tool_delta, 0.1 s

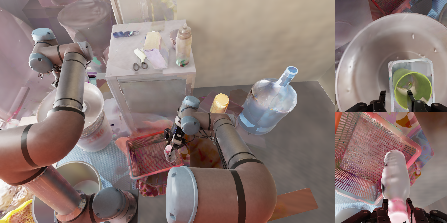R -9 917 369, -35 86 -37, 74 1 -67, 31. L -540 719 626, -10 99 -8, -44 -12 -89, 36. Camera 1202, -2 83 55, 100 2 0

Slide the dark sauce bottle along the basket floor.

R500500500500500500469 L500500500500500500498
